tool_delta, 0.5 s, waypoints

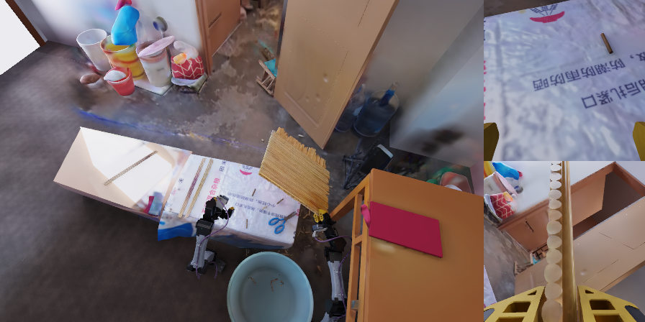R 427 1262 456, -43 -31 85, 51 -86 -6, 17. L -102 1347 539, 45 53 72, 84 2 -54, 93. Camera 1772, 0 85 53, 100 0 0

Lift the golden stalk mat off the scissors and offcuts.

R496514501490500496483 L500500500
